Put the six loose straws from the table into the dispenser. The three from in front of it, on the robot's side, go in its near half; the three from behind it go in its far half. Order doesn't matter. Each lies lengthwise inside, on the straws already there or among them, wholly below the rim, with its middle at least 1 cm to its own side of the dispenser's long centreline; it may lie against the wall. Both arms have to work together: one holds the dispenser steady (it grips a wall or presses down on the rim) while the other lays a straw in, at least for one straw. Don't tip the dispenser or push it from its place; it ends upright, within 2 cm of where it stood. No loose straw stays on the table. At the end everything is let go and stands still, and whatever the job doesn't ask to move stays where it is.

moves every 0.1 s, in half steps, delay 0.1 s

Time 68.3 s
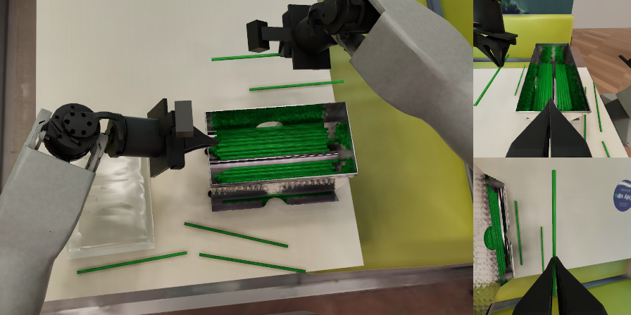C573 R527678350470593521488474596004e618628263 L500669306587548511512501401000e423649196

R510468459 L499524498
R512470459503500501496 L499524498
R510462451 L499524498
R510454438503498501496 L499524498
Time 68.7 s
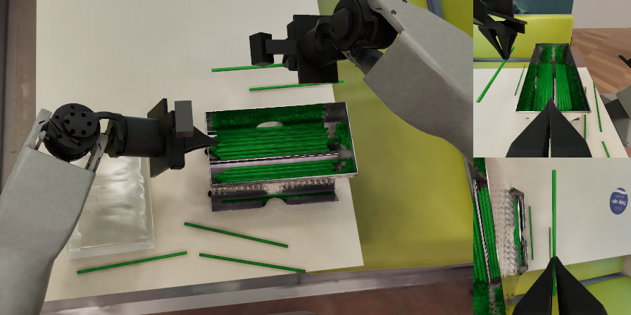C573 R528670341469592523488472595004e625628259 L500669306587548511512501401000e423649196

R510468459e524506481 L499524498
R511468460502498499496e521508480 L499524498
R509468450 L499524498
R503460433502498499496 L499524498
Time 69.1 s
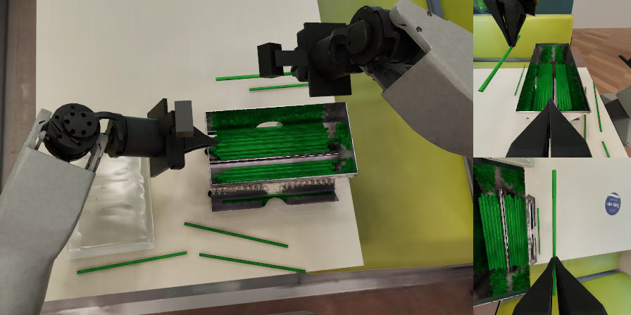C573 R530661333469592525488471595004e631628256 L500669306587548511512501401000e423649196

R507470453 L499524498
R509502454504500498496 L501524497
R511532444503500494496e517528459 L499524498
R511542440501500493496e512534455 L499524498
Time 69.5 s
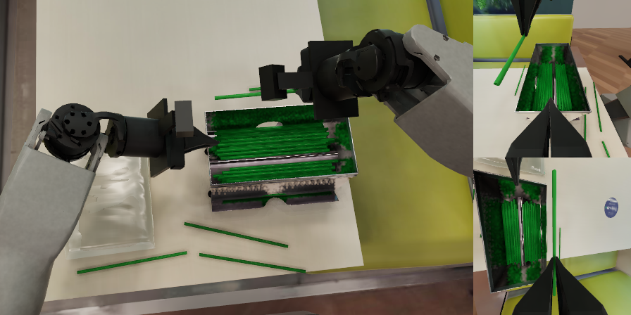C573 R530657323470591527487468594004e635628253 L500669306587548511512501401000e423649196

R501560456 L499524498
R500570484498500496496 L499524498
R501574497 L499524498
R498558496500500496496e480534475 L499524498
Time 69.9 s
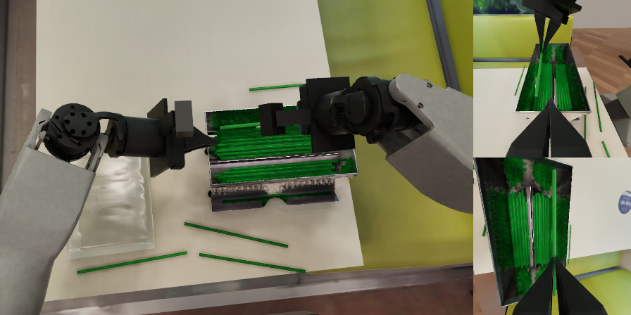C573 R532668316473593527487469594004e636634246 L500669306587548511512501401000e423649196

R495550491e478536471 L499524498
R492550489 L499524498
R495544491 L499524498
R501534497499500498496 L499524498
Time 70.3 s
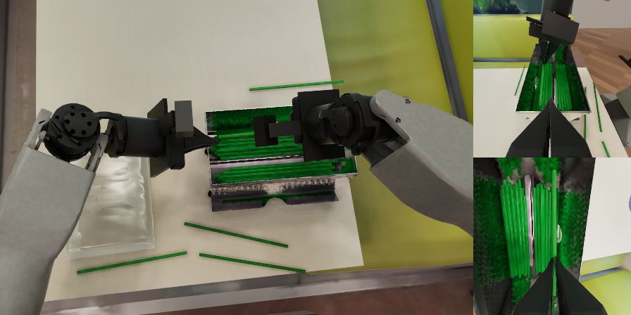C573 R532678316475593527487469594004e633639241 L500669306587548511512501401000e423649196

R499526498e482524480 L499524498
R496522497e477526478 L499524498
R491524491 L499524498
R492526486 L499524498
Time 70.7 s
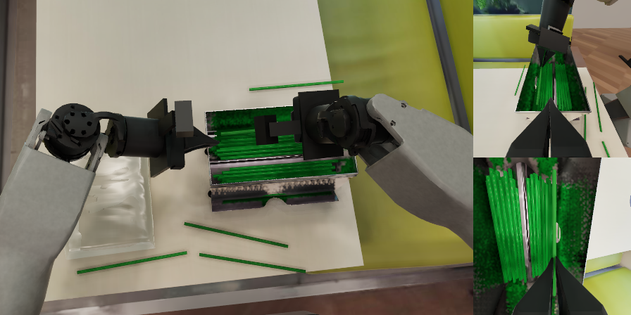C573 R532681317476593529487467594004e631642238 L500669306587548511512501401000e423649196

R496520493499500498496 L499524498
R498518496e483518484 L499524498
R496514497e481522481 L499524498
R493510490498498501518 L499524498
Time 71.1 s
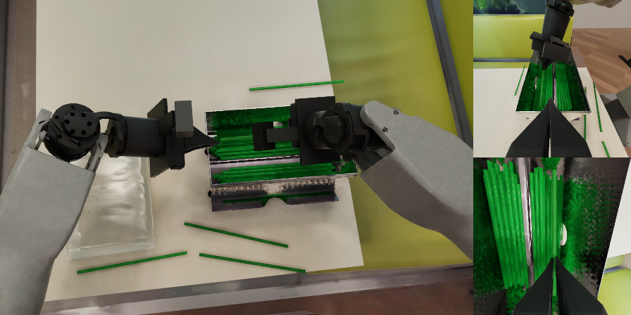C573 R532685317477593529487467594004e629644236 L500669306587548511512501401000e423649196

R495506491497498499518 L499524498
R498502496497498499514 L499524498
R498502496e492508493 L499524498
Re491508491 L499524498
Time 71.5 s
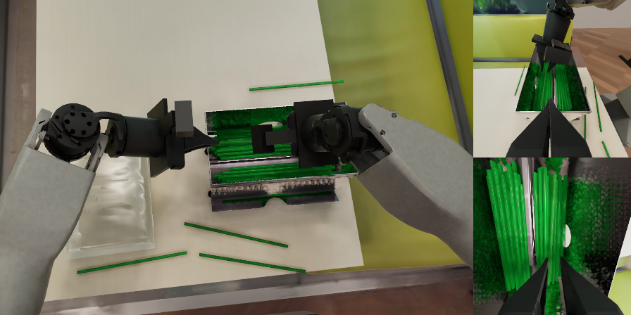C573 R532686316477593527487469594020e628646235 L500669306587548511512501401000e423649196

R494498501 L499524498
R495504496 L499524498
R498504496 L499524498
R498504496 L501524497
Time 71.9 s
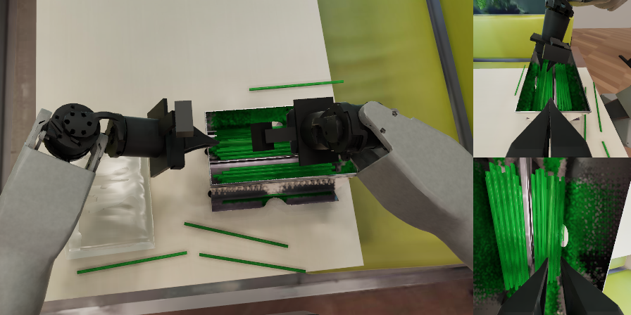C573 R532685316477593528487469594020e627647235 L500669306587548511512501401000e423649196

R498502496 L499524498
R498502496 L499524498
L499524498
L499524498
L499524498
R499484498 L501524497
R497466499 L499524498
R500424504 L499524498
R500384509e502480533 L499524498
R507364521e500472543 L499524498
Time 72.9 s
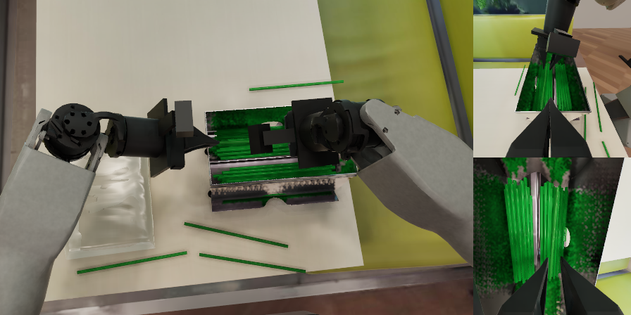C573 R531678313477594524485472595020e627645237 L500669306587548511512501401000e423649196

R506366528504502503500 L499524498
R512414544499500503500 L499524498
R524456566496500502500 L499524498
R533482573 L499524498
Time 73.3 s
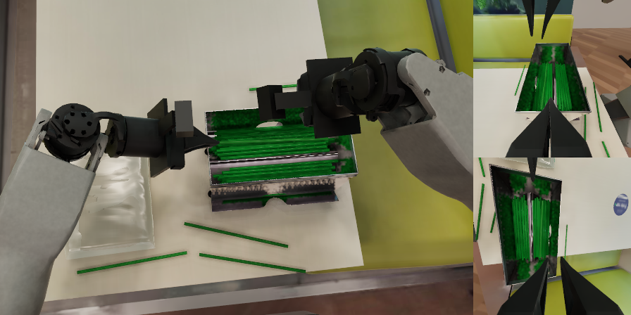C573 R532656320475594524485472595020e627640246 L500669306587548511512501401000e423649196

R528510565496502500500 L499524498
R522528558495500503500 L499524498
R519540556495500503500e492492515 L499524498
R516530542e499488514 L499524498
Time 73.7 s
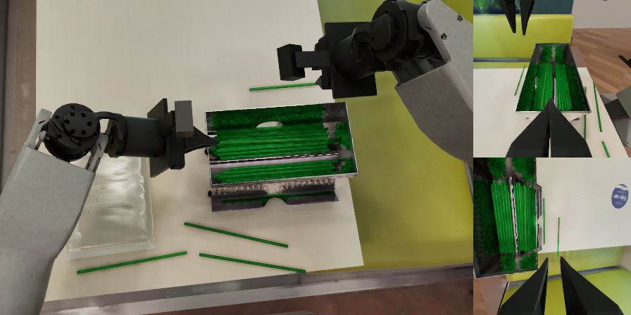C573 R538659332474594521486475596020e625637249 L500669306587548511512501401000e423649196

R517530541496502500500 L499524498
R519534549496500502500 L501524497
R524546557496502500500 L499524498
R514534538 L499524498
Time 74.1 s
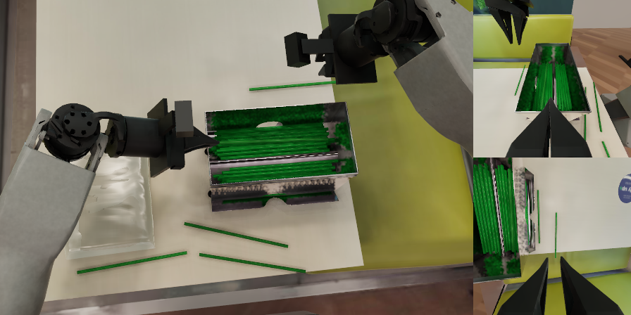C573 R542668341474595518486478597020e623637251 L500669306587548511512501401000e423649196

R505536531496500502500 L499524498
R506546533496498505500e485496510 L499524498
R511560537495500503500e480498513 L499524498
R511544526 L501524497
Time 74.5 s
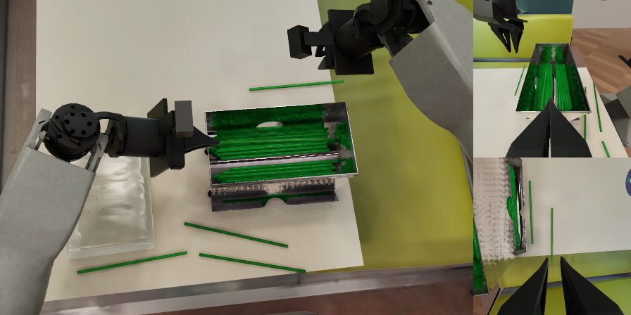C573 R544677347472595515486481597020e620637253 L500669306587548511512501401000e423649196

R508546519497502499500 L499524498
R500556516 L499524498
R499568514496500502500 L499524498
R500554509 L499524498
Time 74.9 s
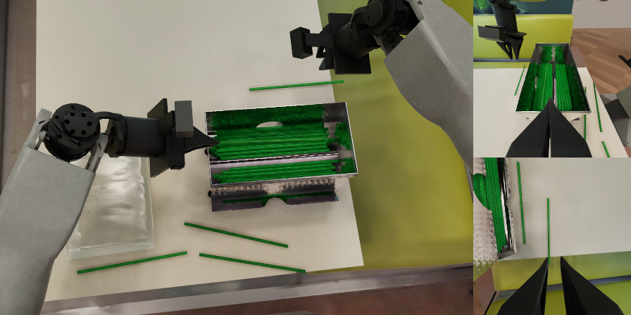C573 R546687352473595514487482597020e616638254 L500669306587548511512501401000e423649196

R500544504496500500500 L499524498
R500540500 L499524498
R496536500 L499524498
R495532498498500501500 L499524498
